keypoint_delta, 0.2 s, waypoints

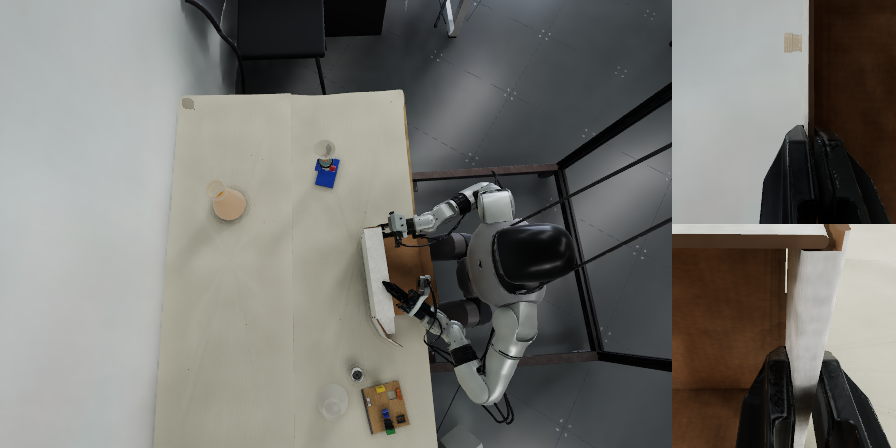R 107 1079 251, -96 26 -11, -12 1 99, 9. L 136 1015 92, -81 -1 59, -1 100 0, 2. Camera 1143, 0 97 25, 100 0 0

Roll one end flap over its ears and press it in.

R501500498497500514500500496 L500500500500496500500504500
